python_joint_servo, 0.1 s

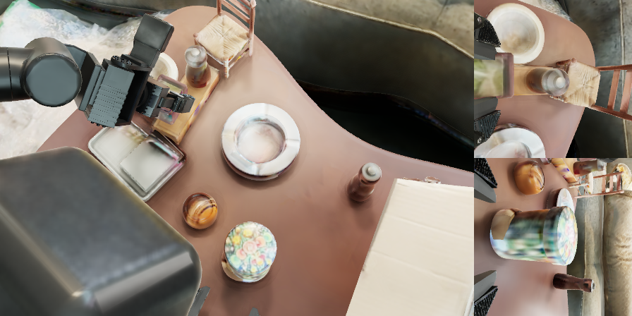R joints 14 -19 68 -66 -9 -40 -58, 194 -52 55, 94 8 -34, 9 -100 0, 82. L joints -41 56 -70 -105 100 22 51, 454 227 135, 50 0 -87, 0 -100 1, 46. Camera 86 -119 1135, 30 16 -94, 48 -88 0
right.servo_j([0.244, -0.329, 1.187, -1.160, -0.161, -0.689, -1.019])
right.gripper.move(0.082)
left.servo_j([-0.707, 0.975, -1.214, -1.825, 1.738, 0.390, 0.883])
left.gripper.move(0.046)

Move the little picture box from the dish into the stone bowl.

left.servo_j([-0.688, 1.012, -1.180, -1.809, 1.722, 0.416, 0.829])
left.gripper.move(0.029)
